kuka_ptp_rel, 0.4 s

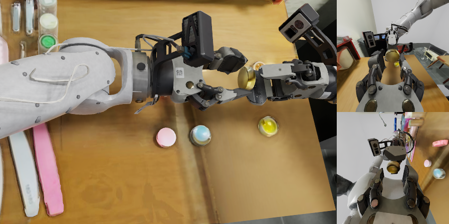R joints -23 -28 -1 -88 73 -28 59, 369 -113 175, 1 100 0, 1 0 -100, 53. L joints 23 -62 9 -77 44 -29 43, 370 -90 173, -3 -99 14, -100 3 0, 37. Camera 137 204 704, 30 -29 -91, -8 -96 28

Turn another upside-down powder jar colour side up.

R: PTP_REL {A1 -0.05, A2 -0.25, A3 -0.06, A4 -0.21, A5 -0.16, A6 0.10, A7 -0.52}
R: GRIP(0.0)
L: GRIP(0.0)
